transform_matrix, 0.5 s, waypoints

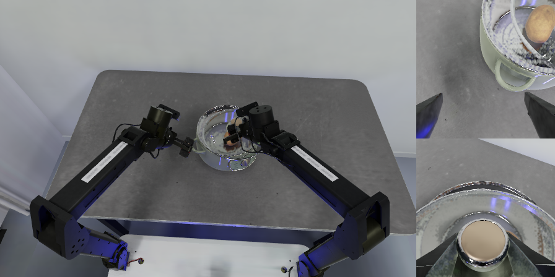R 414 -60 226, 69 41 -59, 51 -86 0, 45. L 360 138 203, 55 -27 -79, -45 -89 0, 87. Camera -95 10 915, 54 3 -84, 5 -100 0
right matrix: 0.508 0.512 0.693 0.414 0.306 -0.859 0.411 -0.060 0.805 0.003 -0.593 0.226; gripper: 0.045
left matrix: 0.707 -0.449 0.547 0.360 -0.358 -0.894 -0.270 0.138 0.610 -0.005 -0.792 0.203; gripper: 0.087

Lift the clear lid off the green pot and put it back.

right matrix: 0.382 0.511 0.770 0.441 0.228 -0.860 0.457 -0.046 0.896 0.001 -0.445 0.218; gripper: 0.000
left matrix: 0.706 -0.450 0.547 0.360 -0.358 -0.893 -0.272 0.138 0.611 -0.003 -0.792 0.203; gripper: 0.088
